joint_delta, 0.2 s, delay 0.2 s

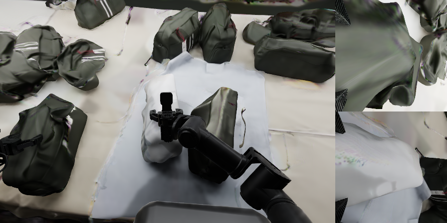R joints -46 -7 62 -84 -77 32 -64, 556 92 238, 72 12 -68, 16 -99 0, 95. L joints 30 62 28 -69 51 23 -27, 366 726 200, 70 8 -71, 11 -99 -1, 95. Camera 143 36 957, 49 6 -87, 11 -99 0

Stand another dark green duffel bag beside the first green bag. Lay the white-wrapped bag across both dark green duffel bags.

R488497520505484482499440 L492502490503500502501439
